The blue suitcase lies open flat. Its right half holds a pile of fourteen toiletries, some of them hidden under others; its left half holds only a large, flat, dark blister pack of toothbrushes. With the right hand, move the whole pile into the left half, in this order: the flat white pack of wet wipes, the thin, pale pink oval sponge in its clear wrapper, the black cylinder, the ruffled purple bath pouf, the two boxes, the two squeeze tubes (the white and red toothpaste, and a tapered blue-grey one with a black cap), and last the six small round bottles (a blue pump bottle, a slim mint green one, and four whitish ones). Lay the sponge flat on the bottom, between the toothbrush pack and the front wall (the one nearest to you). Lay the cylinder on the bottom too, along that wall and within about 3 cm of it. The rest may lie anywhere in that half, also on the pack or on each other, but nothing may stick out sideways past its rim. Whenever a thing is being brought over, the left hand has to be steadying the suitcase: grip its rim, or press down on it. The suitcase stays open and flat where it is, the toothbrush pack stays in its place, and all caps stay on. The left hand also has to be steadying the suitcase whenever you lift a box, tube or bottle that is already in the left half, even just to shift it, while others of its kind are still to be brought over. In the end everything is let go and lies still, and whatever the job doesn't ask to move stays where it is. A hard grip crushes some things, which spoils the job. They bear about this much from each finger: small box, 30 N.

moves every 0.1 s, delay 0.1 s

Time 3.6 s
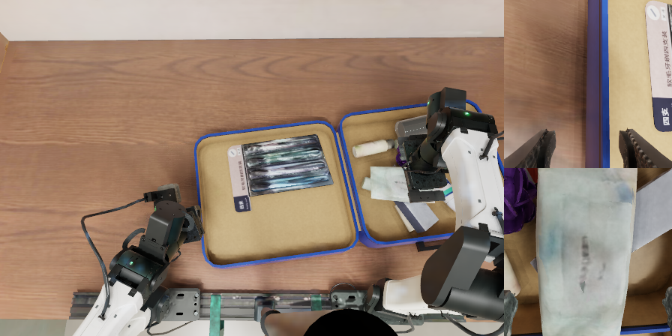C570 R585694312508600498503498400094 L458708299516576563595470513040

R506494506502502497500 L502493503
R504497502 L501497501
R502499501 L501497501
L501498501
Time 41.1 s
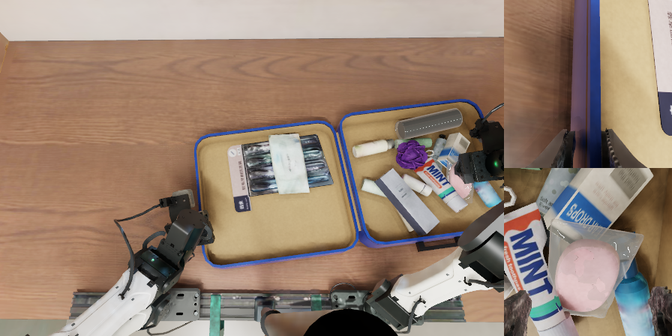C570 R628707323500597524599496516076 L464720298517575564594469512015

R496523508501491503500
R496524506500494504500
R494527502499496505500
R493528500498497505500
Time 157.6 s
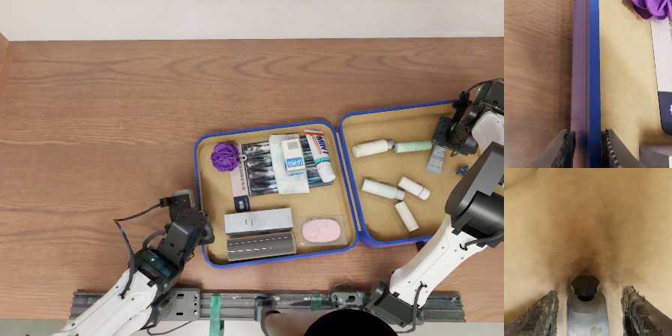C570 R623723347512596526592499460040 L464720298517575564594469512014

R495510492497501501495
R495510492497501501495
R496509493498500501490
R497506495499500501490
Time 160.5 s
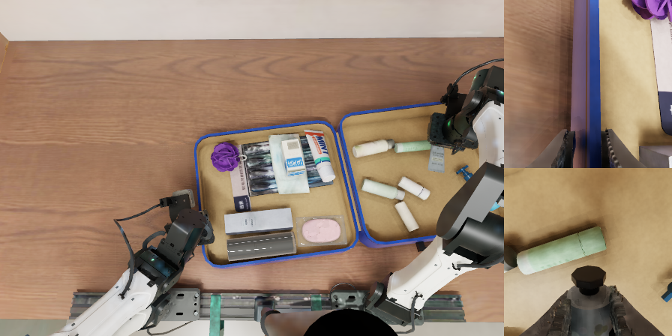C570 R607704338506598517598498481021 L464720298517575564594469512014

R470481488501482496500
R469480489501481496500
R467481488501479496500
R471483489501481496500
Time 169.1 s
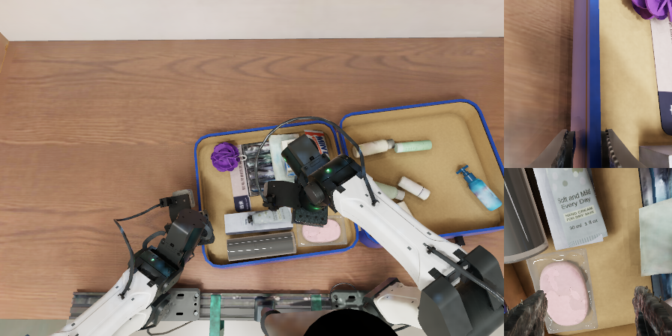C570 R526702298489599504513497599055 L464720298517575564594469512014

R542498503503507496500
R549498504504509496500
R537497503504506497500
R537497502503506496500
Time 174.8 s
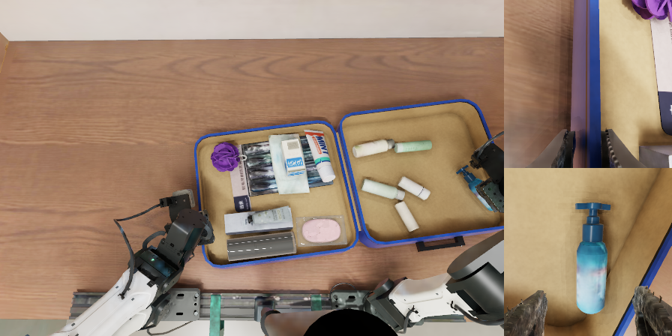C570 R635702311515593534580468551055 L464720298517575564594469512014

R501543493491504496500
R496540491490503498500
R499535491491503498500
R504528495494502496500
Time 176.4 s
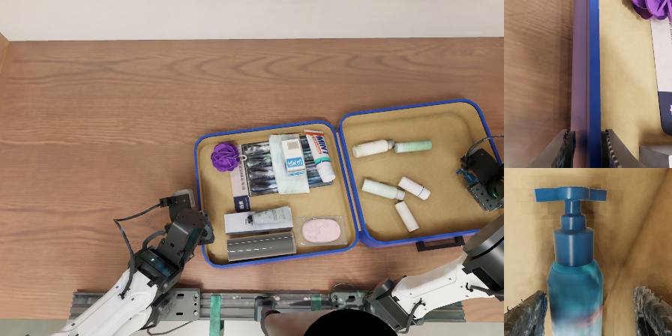C570 R641720315523593530580465549055 L464720298517575564594469512014

R498511493497500499500
R498511493497500499500
R498511493496500499494
R498511492496500498494
R498511492496500499489
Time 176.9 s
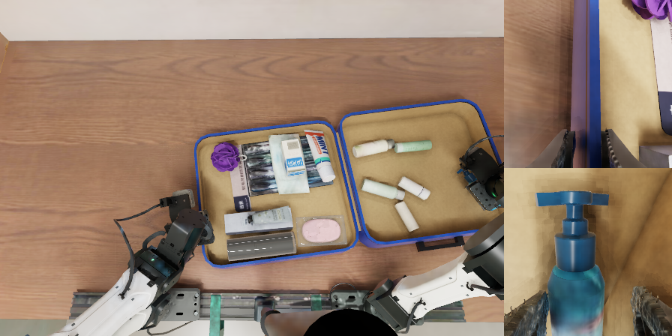C570 R641720315523592530579464549049 L464720298517575564594469512014

R496509492496500499489
R496506494497500500489
R497503497498500500489
R498501499499500500489
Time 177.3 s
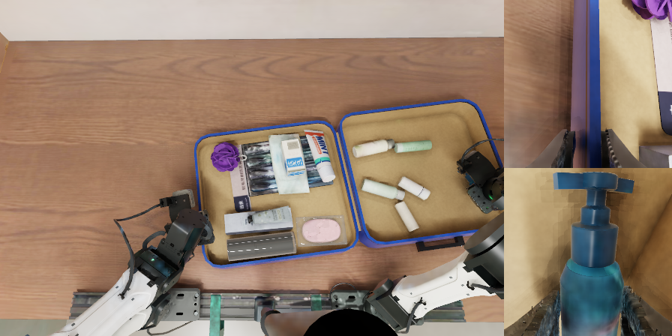C570 R641722313524593527580465549035 L464720298517575564594469512014

R498501499500500500489
R499501499500500500494
R498501499500500501494
R498501499500500501494
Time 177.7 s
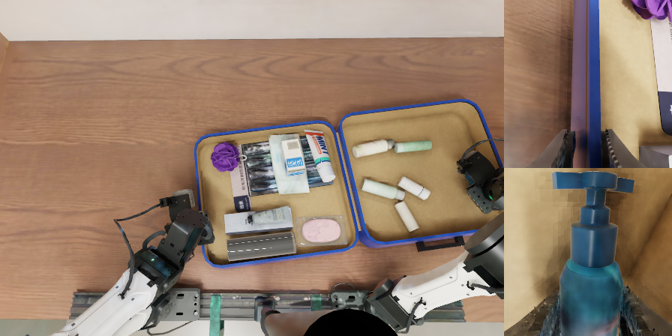C570 R641722313524593527580465549035 L464720298517575564594469512014

R498500499500500501504
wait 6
R499493500500500499500
R499485501501499498500
R500472501503500497500
R500459502504500495500
R503438507507500492500
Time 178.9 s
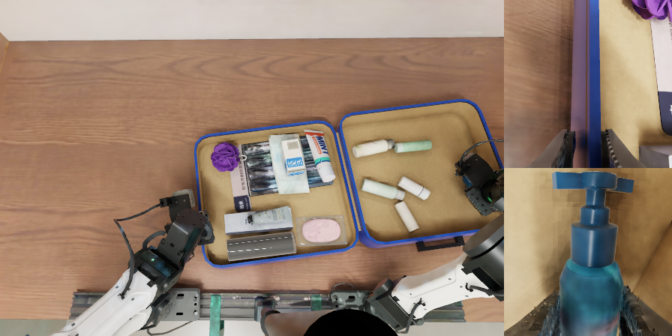C570 R638721310521595524581469550035 L464720298517575564594469512014

R504421510510499490500
R494427514510500492500
R486438519510501494500
R476450519508502497500
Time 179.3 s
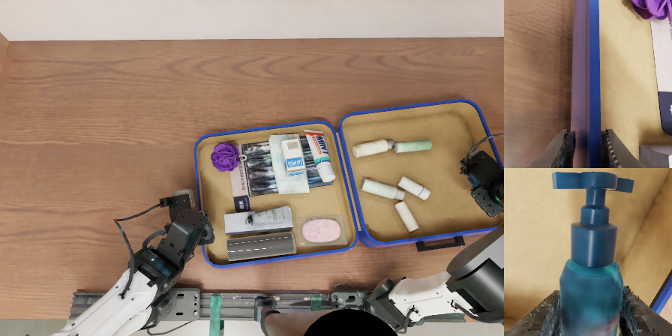C570 R632706308522594525580468550035 L464720298517575564594469512014

R484461517507503497500
R483467516507504497500
R477473515506505499500
R468476513505506500500
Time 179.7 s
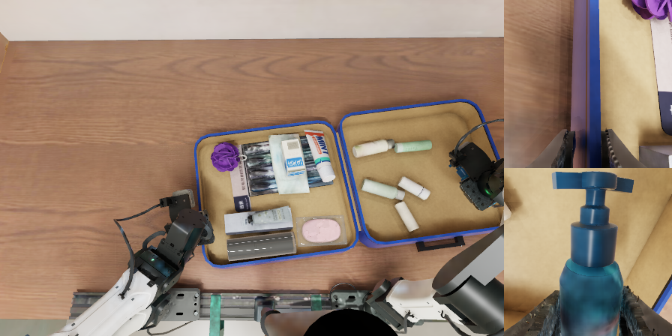C570 R622701310519595524582471550035 L464720298517575564594469512014

R475480511505506500500
R474483510504507500500
R471485511504507501500
R463486513504507501500
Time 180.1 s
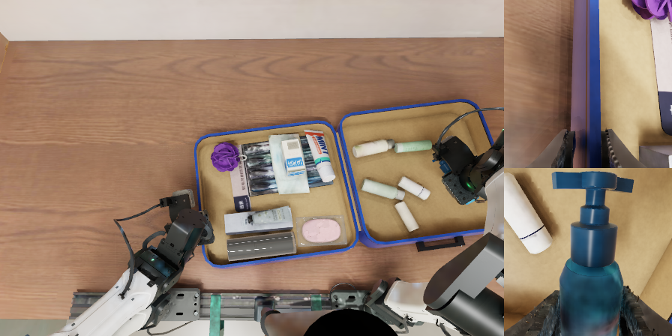C570 R610700312517596522584475548035 L464720298517575564594469512014

R476485512506506500500
R476485511506507500500
R472486510504508500500
R462486512504508501500
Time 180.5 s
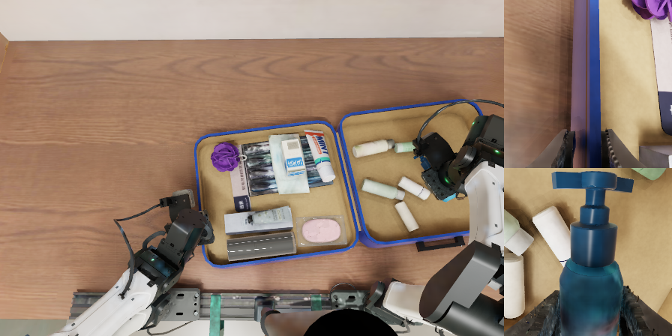C570 R599700313515597520586478546035 L464720298517575564594469512014

R474486512505508500500
R475486511506509500500
R470486512505509501500
R462486513505508502500
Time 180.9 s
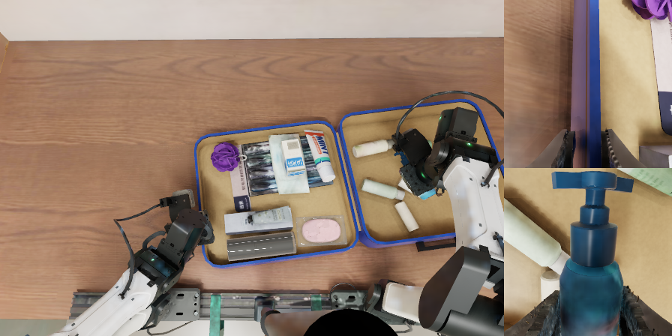C570 R588700315513598517588481543035 L464720298517575564594469512014

R473486513506508501500
R473485516506509501500
R469485516506509501500
R461484520506508502500
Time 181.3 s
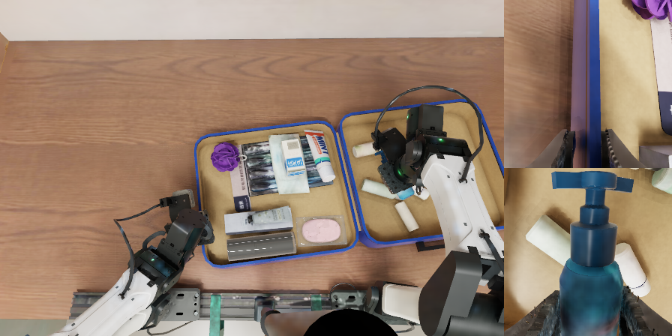C570 R576701315512598515590483540035 L464720298517575564594469512014

R472484521507508502500
R472484523507509502500
R467484523506509502500
R458484525506508503500
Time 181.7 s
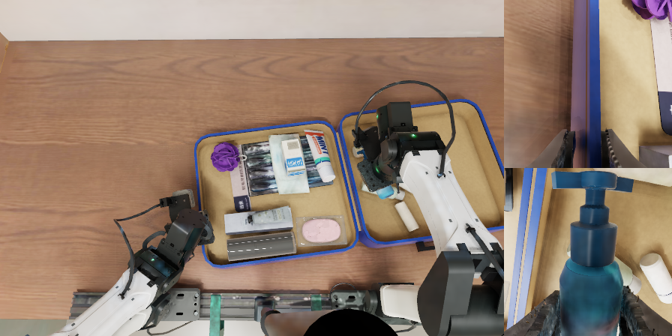C570 R565700316511599513592485536035 L464720298517575564594469512014

R469484523507507503500
R469484523507508503500
R464484522506508504500
R455485524506508504500
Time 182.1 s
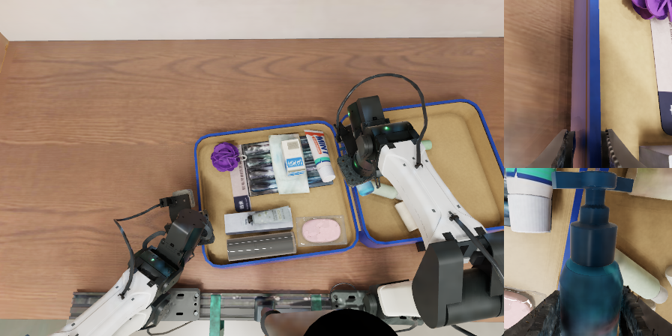C570 R555700318510599511594487533035 L464720298517575564594469512014

R465486522506507504500
R464486522507508505500
R460485522506508505500
R452485522506507506500
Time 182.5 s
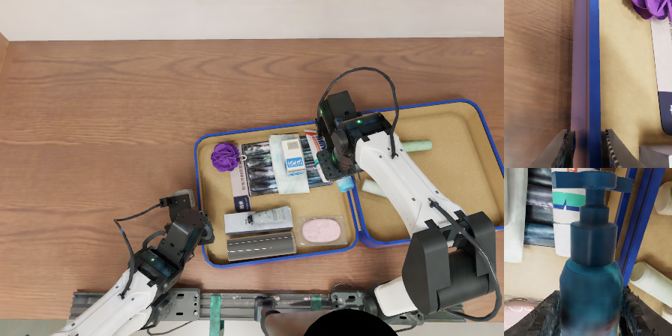C570 R544700321509599510595488529035 L464720298517575564594469512014

R461486520506507505500
R461487519505507506500
R457486520504507507500
R449487522505507508500
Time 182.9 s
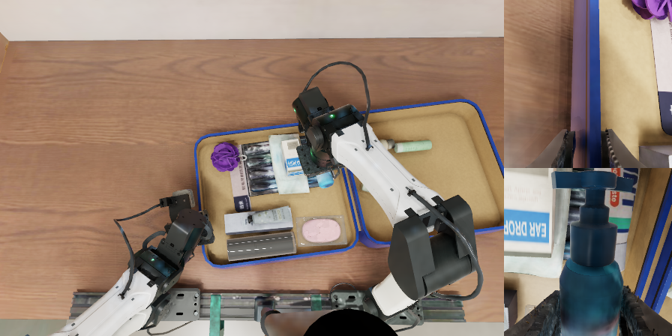C570 R533700323509599510596489524035 L464720298517575564594469512014

R458487519505506507500
R457488517504507507500
R454489517503507507500
R446491519504507508500
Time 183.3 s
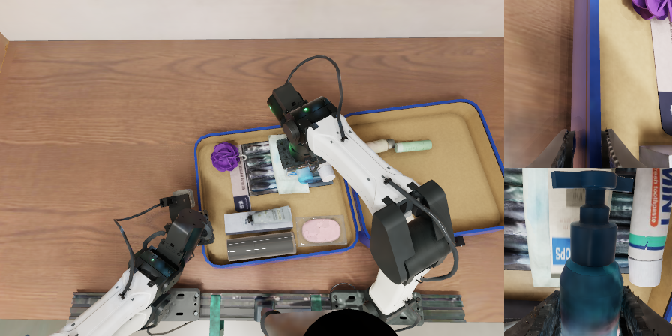C570 R522700326507599509598491520035 L464720298517575564594469512014

R457491515504505507500
R460499512502506507500
R459505512501506506500
R457510511501506506500
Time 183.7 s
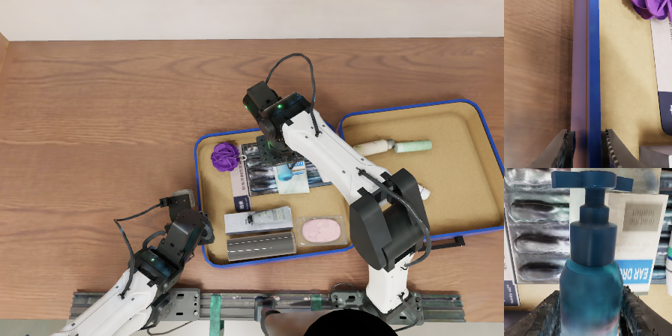C570 R511703328505600508599494516035 L464720298517575564594469512014

R467517507500504505500
R477517506501504505500
R483514508502503505500
R487515506502502504500
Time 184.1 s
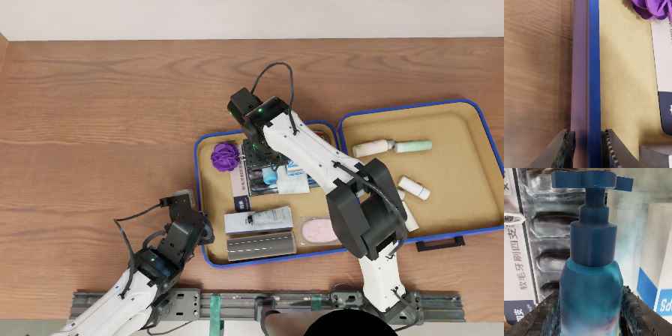C570 R505710329504600506599496513035 L464720298517575564594469512014

R489516504502501503500
R489515504502500503500
R490509503501500503500
R489507504501500503500
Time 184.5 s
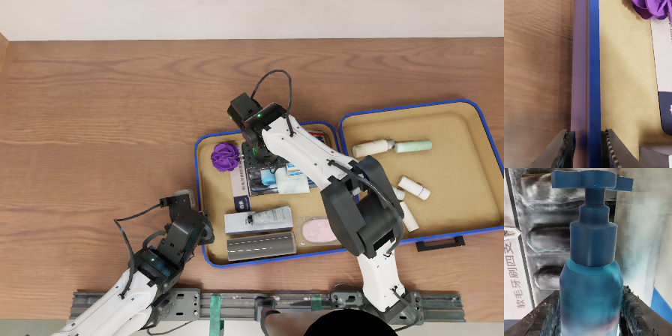C570 R505715329503600506599496512035 L464720298517575564594469512014

R489506505502500504500
R489508505502500504500
R490506504502500503500
R490505505502500503500
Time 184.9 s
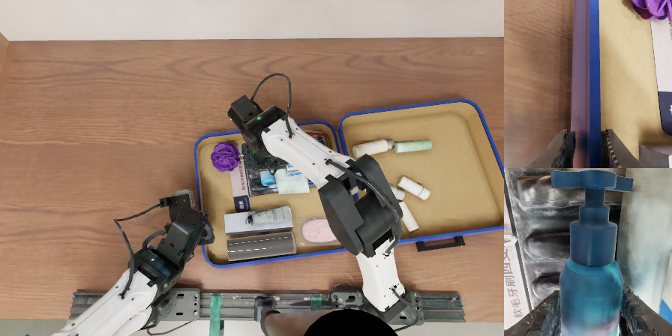C570 R504718329503600507599497512035 L464720298517575564594469512014

R489506506502500503500
R489504505502500503500
R490503504501500503500
R490501504501500503500
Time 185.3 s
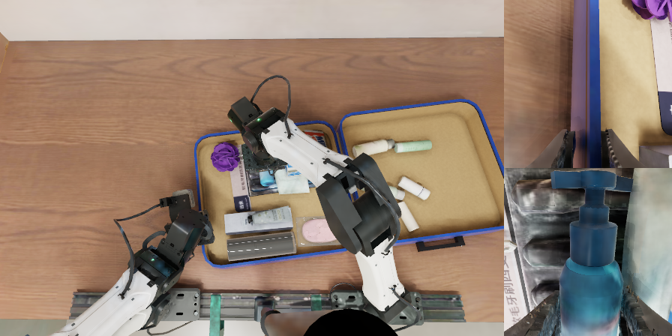C570 R504719330502600508599497512035 L464720298517575564594469512014

R490500504502500503500
R490500504502500503500
R490499504502500503500
R492499503
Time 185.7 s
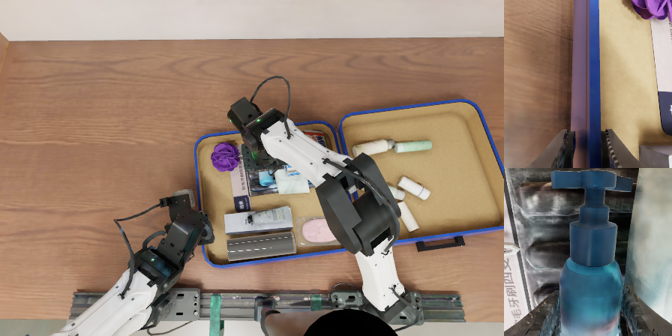C570 R503719330501600509599498512035 L464720298517575564594469512014

R494499503
R495498503
R495498503
R496498502
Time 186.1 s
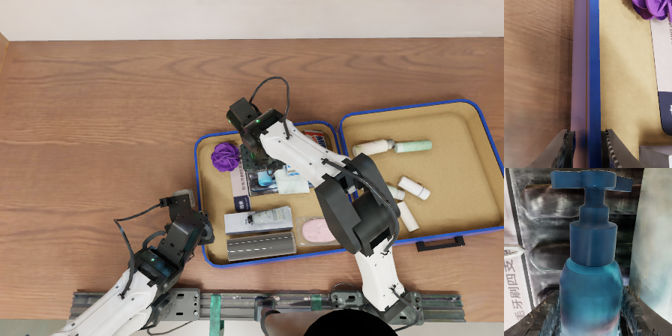C570 R503719330501600509599498512035 L464720298517575564594469512014

R496498502
R497498502
R497499502
R498499502
hold
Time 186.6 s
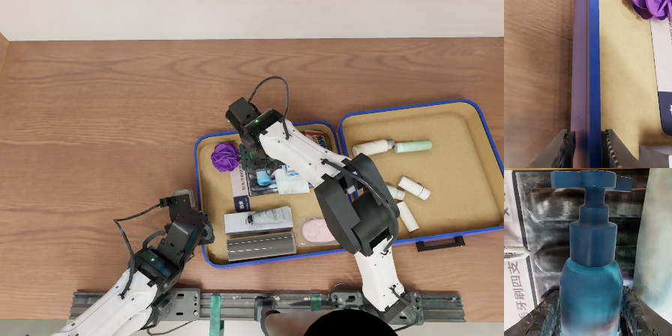C570 R502719331500600510599499512035 L464720298517575564594469512014

hold
hold
hold
R500499500500500500514
R500499500500500500511
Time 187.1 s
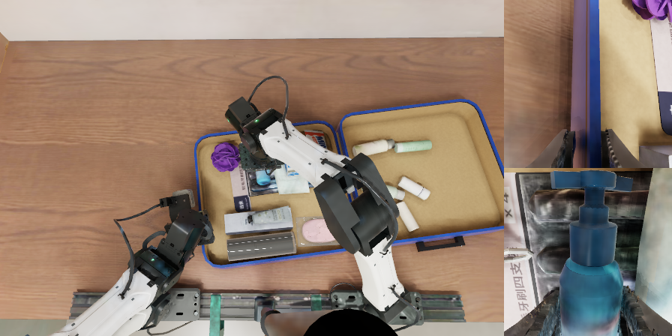C570 R501719331499600510599499512039 L464720298517575564594469512014

R501499500500500500506
hold
hold
hold
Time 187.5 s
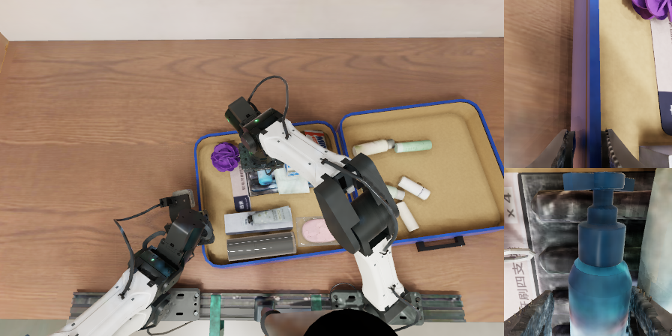C570 R501719331499600509599500512046 L464720298517575564594469512014

R500493502
R498486505502500501500
R496474507503500502500
R496465507504500502500
R513458498503500501500
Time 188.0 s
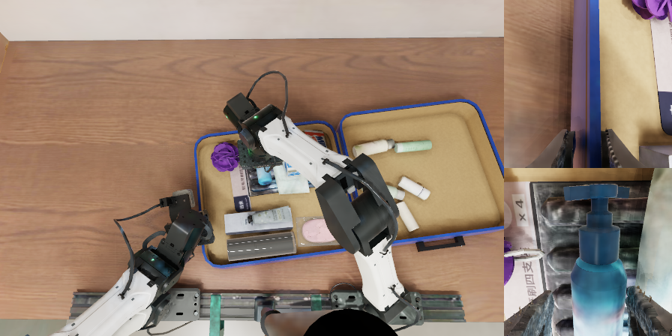C570 R500715332499599510599500512046 L464720298517575564594469512014

R529453490502498500500
R539459483501497500500
R545470481501497500500
R548485478498497498500
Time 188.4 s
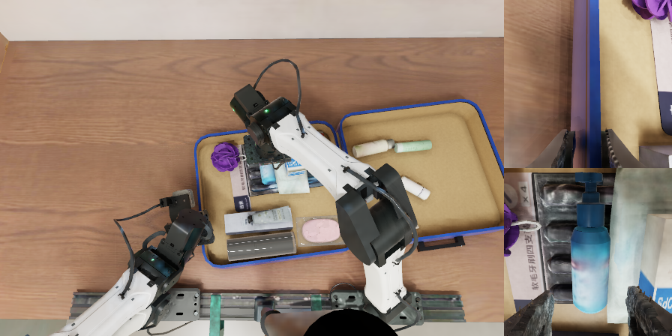C570 R508703328498599511599500514046 L464720298517575564594469512014

R538494480497497497500
R538496481499496498500
R541495481500495499500
R544493482501495500500
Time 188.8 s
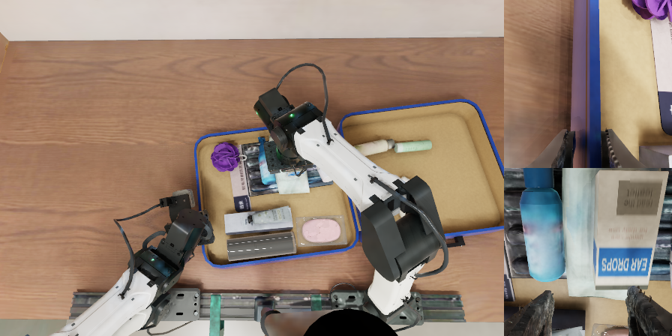C570 R520703323501600508599498517046 L464720298517575564594469512014

R545493484503495501500
R545495482503494502500
R547496481503494501500
R547497481503493501500
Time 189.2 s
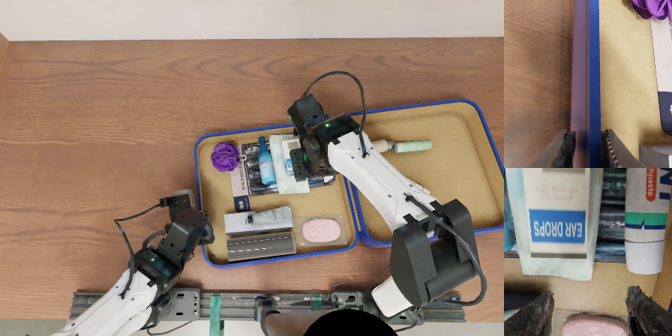C570 R534702319499599511598499519046 L464720298517575564594469512014

R546498480503493501500
R545499479502492501500
R531499483501493500500
R530500484501493500500
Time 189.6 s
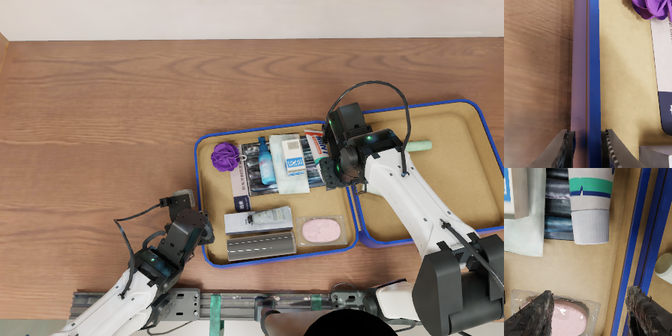C570 R548701315498599514598499522046 L464720298517575564594469512014

R534501482501493500500
R543501479502494500500
R531500483502494500500
R529502482502493500500
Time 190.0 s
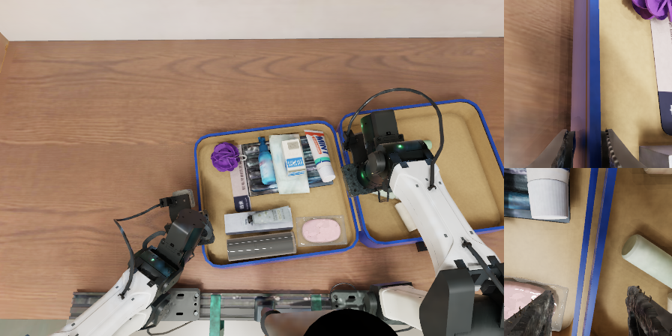C570 R559700311497599515597499525046 L464720298517575564594469512014

R532504480501492501500
R540504477501493500500
R528502481501492500500
R526504480500491500500
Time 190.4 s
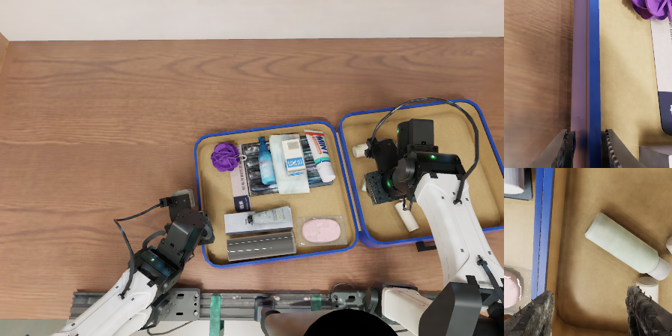C570 R571700308497598517596498527046 L464720298517575564594469512014

R529506477500492501500
R532507475499493501500
R524506478499492501500
R517506481500491502500
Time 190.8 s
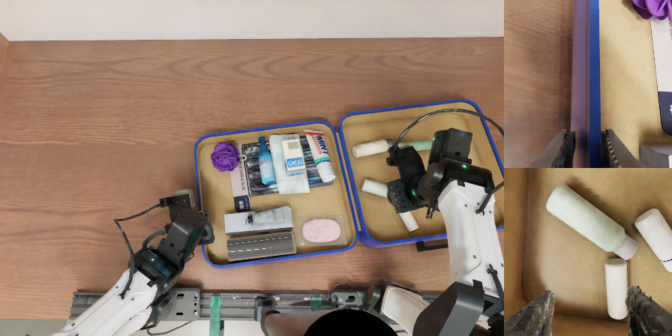C570 R582701303497598518595498530046 L464720298517575564594469512014

R513507481500492502500
R511507482499494502500
R508507484499494502500
R505507486499495502500
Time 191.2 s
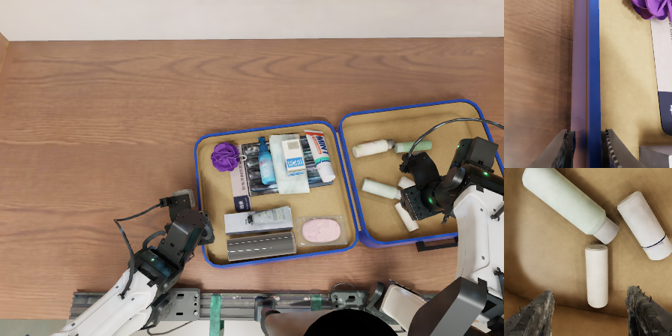C570 R588701301496598518594497534046 L464720298517575564594469512014

R502507487499496503500
R501507488499497503500
R501508488499498503500
R502508488499498504500
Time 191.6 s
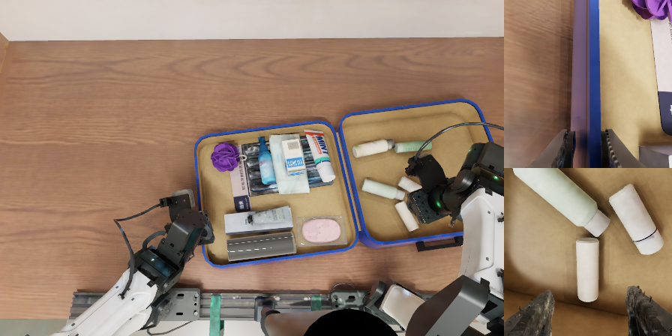C570 R591701300496598520593497537046 L464720298517575564594469512014

R502509488498498504500
R499509489498498503500
R496507491498498503500
R495506491499499503500
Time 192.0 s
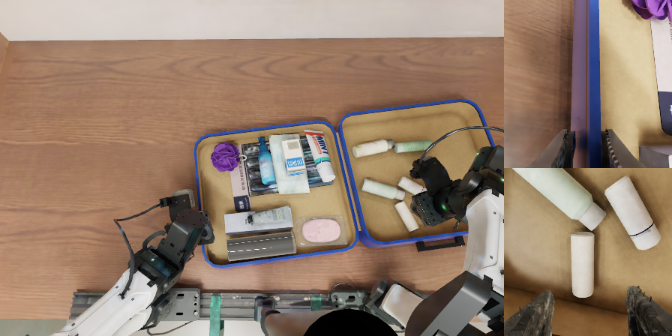C570 R593702299495598519592498538046 L464720298517575564594469512014

R496506491499500503500
R495506491498500503500
R495506491498500503500
R495505493
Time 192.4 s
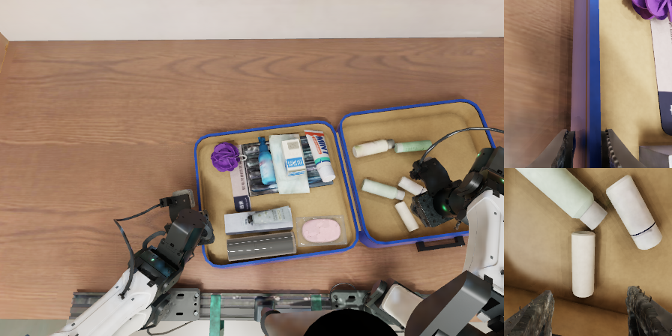C570 R592703298493598519592499538046 L464720298517575564594469512014

R497504495
R498501497
hold
hold
